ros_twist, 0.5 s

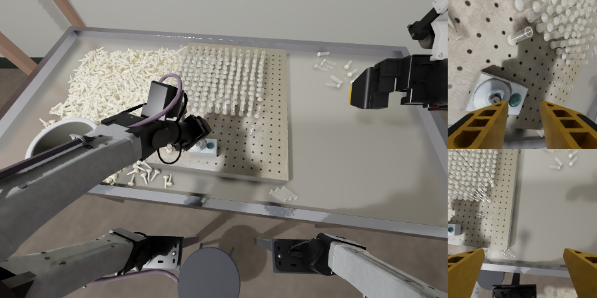R 275 -279 367, 50 -1 -86, -2 -100 0, 94. L 323 84 146, 45 -37 -81, 35 -76 54, 36. Camera 54 2 608, 43 2 -90, 2 -100 -1

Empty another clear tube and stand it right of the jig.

right_twist: {linear: {x: 0.000, y: 0.000, z: 0.000}, angular: {x: 0.00, y: 0.00, z: 0.00}}
right_gripper: {position: 0.094}
left_twist: {linear: {x: -0.009, y: 0.069, z: 0.002}, angular: {x: -0.25, y: 0.59, z: 0.32}}
left_gripper: {position: 0.036}
